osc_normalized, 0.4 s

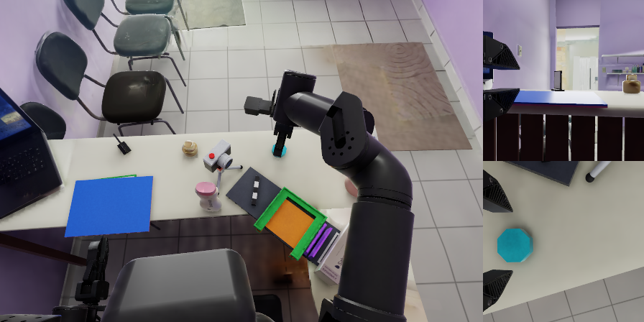R 569 -222 53, 0 0 -100, 95 -31 0, 72. L 268 340 44, 100 3 -1, -1 0 -100, 24. Camera 81 -72 919, 45 -2 -89, -4 -100 0

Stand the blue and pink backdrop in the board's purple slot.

[0.000, 0.000, 0.000, 0.000, 0.000, 0.000, -0.40, 0.004, -0.001, -0.067, 0.002, 0.003, 0.000, 0.54]
